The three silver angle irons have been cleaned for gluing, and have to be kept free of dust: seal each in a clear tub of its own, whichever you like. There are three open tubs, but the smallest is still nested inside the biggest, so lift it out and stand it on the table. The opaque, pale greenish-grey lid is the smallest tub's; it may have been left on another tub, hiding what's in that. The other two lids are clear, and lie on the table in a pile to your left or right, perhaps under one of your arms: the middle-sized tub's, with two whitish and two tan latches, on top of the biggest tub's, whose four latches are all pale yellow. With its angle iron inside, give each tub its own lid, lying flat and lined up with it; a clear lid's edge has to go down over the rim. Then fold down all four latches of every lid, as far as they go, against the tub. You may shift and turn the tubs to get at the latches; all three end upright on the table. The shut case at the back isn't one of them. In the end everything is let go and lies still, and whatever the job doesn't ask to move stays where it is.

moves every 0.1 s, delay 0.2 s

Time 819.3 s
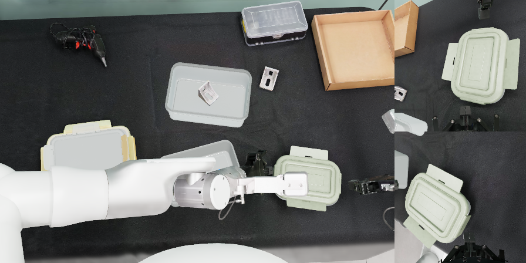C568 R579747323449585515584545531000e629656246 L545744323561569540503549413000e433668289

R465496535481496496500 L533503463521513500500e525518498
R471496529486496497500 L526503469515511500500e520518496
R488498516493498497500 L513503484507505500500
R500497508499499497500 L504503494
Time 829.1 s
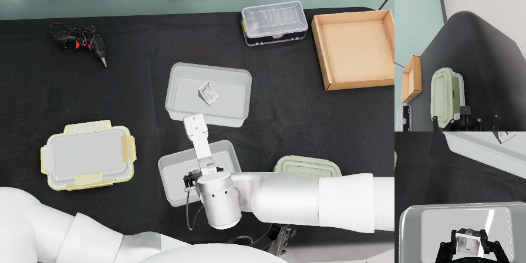C568 R502759329488588545597500526046e585674290 L551744294569554548487575435000e433683284

hold
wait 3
R501493498 L482499502497496498500
R501485497 L464498504493491496500
R501480496 L447498507490486495500
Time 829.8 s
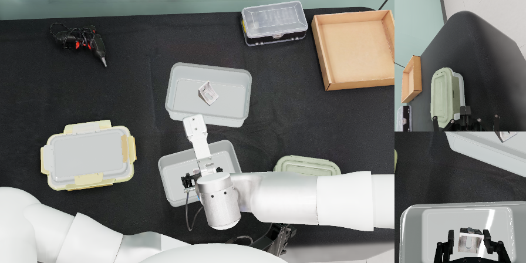C568 R502758329488588546597500526047e585672290 L548743294569553549489574434000e428683282

R501478497 L440496507490485494500
R500475497 L437496508489484493500
R499472498e505481503 L437496509489483493500
R494473502499500503500e502482503 L436497511489482493514
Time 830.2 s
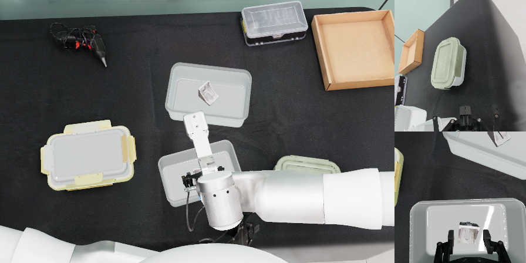C568 R502750327488588546597500525047e586669291 L525742297563555554510564424000e409682272

R490476506499501504500 L436497512488481493505e451485452
R484480509499502506496 L436497516487480493500e457483450
R479483510498502507500 L437498517486479492500
R475489512498502508493 L437498521486477491506
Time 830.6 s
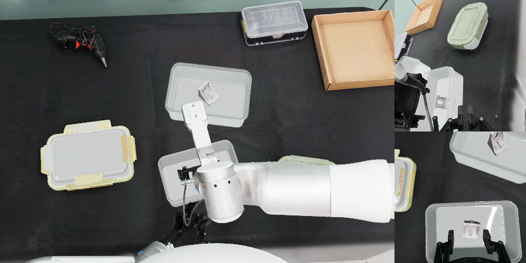C568 R499740329484588544597505524047e586664292 L500741301555559560537547420002e390675255

R473494514498502508495 L438498523485476491507
R473499513497502508493 L438498526485476491507
R472501512497502508495 L439498528485475491505
R472501512496502509493e486522499 L438498532485473490506
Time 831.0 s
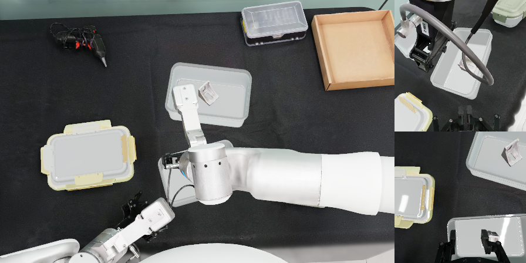C568 R488737334476587542596517521039e582666293 L476741308543567561568520429006e380666240

R472501512496502509495e486525497 L440497533485473490505
R473505511496503509493 L439497533484474491506
R472506510497502508495 L439497533484474490500
R474510511497502508494 L438497534485473490506
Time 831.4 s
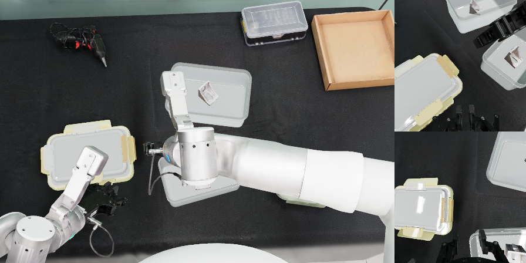C568 R477737340466586539594530517032e576672293 L451741319531577556591493459013e376660232

R475513511497502508500e482526493 L439498533484473491505
R481515508497502506495e484528491 L441501534486477492506
R483518503496501506500 L444503535488480492500
R487517504498501504500 L457508529493487495500
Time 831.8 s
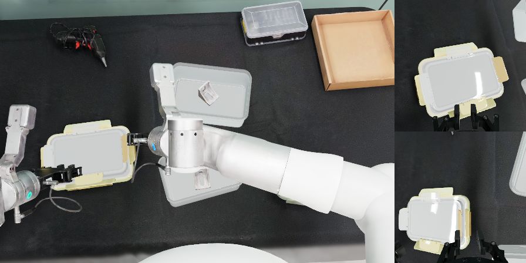C568 R467741344458583537591540513026e569678292 L427742331524585547596474499019e377659233

R491517504499501503500 L469511525498494499500e505513513
R494510501 L487508512e503510507
R499505499e497507497 L497504503
Re499506497 L501501500
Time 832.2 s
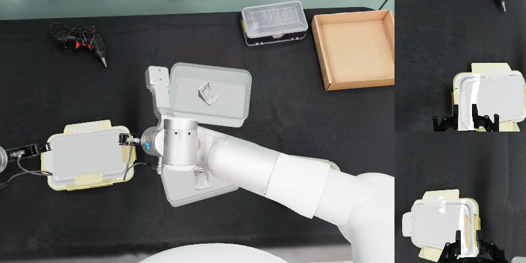C568 R463747346455582536589544512024e565683290 L413745340522587544594470513021e378661238

R500502498 L501501500
hold
hold
hold
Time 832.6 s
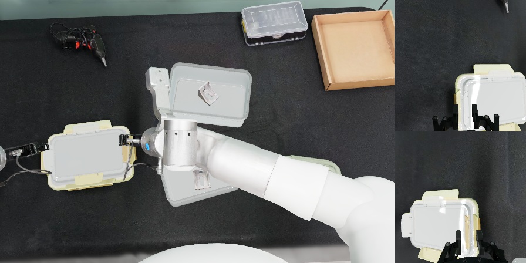C568 R463747346455582536589544512024e565684289 L413745340522587544594470513021e378662238

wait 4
R497507499 L503508498
R494513498 L507517495
R494513497 L507518495
R495510498 L505514497
R496506500 L504507500
R496503499 L503504500
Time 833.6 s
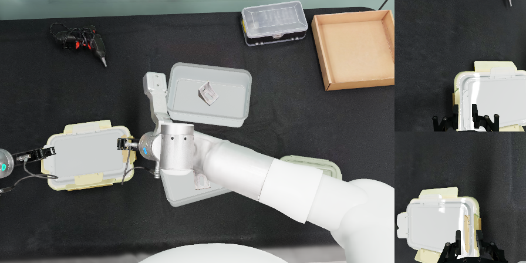C568 R461751345455582536589544512024e563686289 L416751339522587544594469513021e379663239

R489497499 L511498501
R483492498 L519494502
R492497499 L510497501
R505502502 L495501501
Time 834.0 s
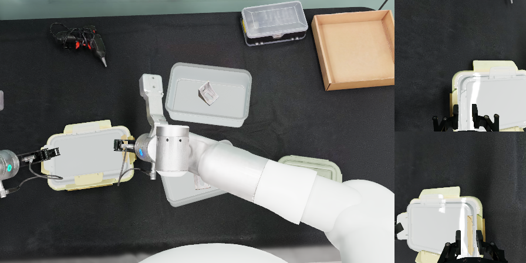C568 R457751344455582535589544512024e561686289 L419752339521588543594470514021e379664240

R506507502 L491505501
R500508500 L496507499
R498507499499500500491 L500507499500500500494
R500507500499500500491 L499506499500500500494
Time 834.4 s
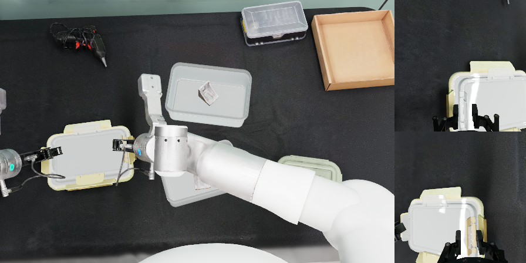C568 R458753345455582536589544512024e560686289 L418752339522587544594469513021e379664241

R501505500500500500479 L498504499500500500480
R501503499500500500483 L498502500500500500483
R501502500500500500492 L498501500500500501493
R501501500500500500495 L498501500
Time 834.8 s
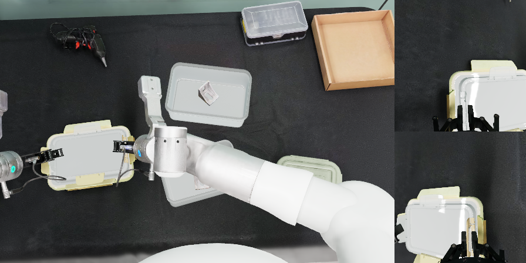C568 R458754345455582535589544512006e559687288 L419754339523587544594469513004e379665241

R501501499500500500495 L498501500
R501501499500500500495 L498501500
L498501499
L498501499
L498501500
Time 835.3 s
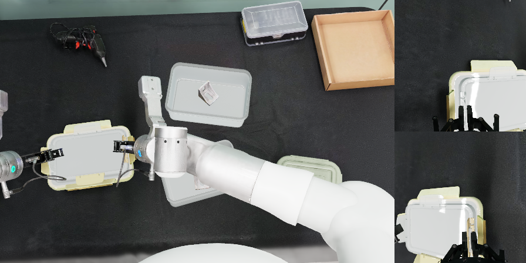C568 R458754345455582536589544512006e560686288 L419754339523587544594469512005e379665240

hold
L498501499
L498501499
L498501500
hold
L498501499
R501492500 L499492499
R502482500 L500482499
R511474500501499501495 L509473498501499500497
R520470500 L518470498503498501497
R529472498502499501495 L527470495503498501497
R532472497503498502495 L531470494503498502497
